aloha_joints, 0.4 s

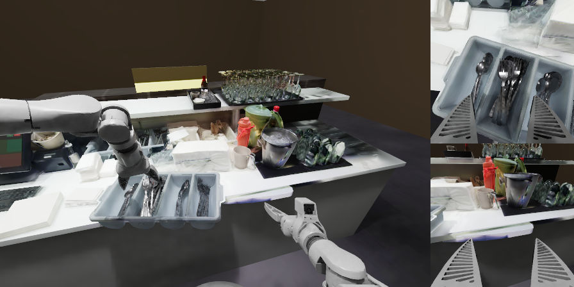R joints -105 0 2 -135 1 -35 1, 363 -241 104, 90 0 -43, 0 -100 0, 119. L joints -36 70 119 -112 -149 21 63, 412 322 176, 34 12 -93, 33 -94 0, 119. Base. Camera -116 23 662, 87 0 -50, 0 -100 0
[-0.624, 1.221, 2.085, -1.951, -2.604, 0.367, 1.099, 0.99, -1.836, -0.007, 0.027, -2.353, 0.015, -0.614, 0.013, 0.99, 0.000, 0.000, 0.000]

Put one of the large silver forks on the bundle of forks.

[-0.611, 1.210, 2.089, -1.937, -2.593, 0.360, 1.083, 0.69, -1.836, -0.007, 0.027, -2.353, 0.015, -0.614, 0.013, 0.99, 0.000, 0.000, 0.000]
